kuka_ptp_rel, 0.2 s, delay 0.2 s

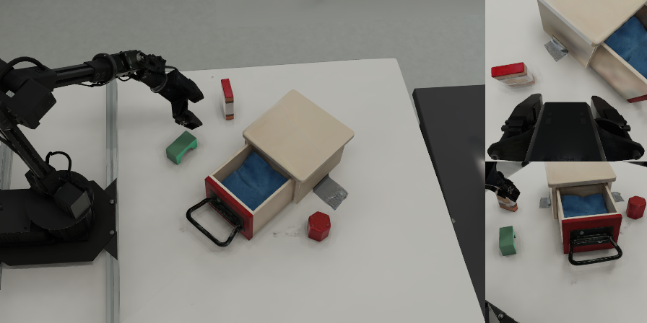R joints 51 -8 43 -48 41 86, 237 164 125, 59 -3 -80, -4 -100 1, 56. Camera 274 -539 1043, 4 53 -84, 100 -7 0

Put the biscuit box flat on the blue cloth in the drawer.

PTP_REL {A1 2.22, A2 8.14, A3 -1.49, A4 -15.48, A5 2.62, A6 15.17}
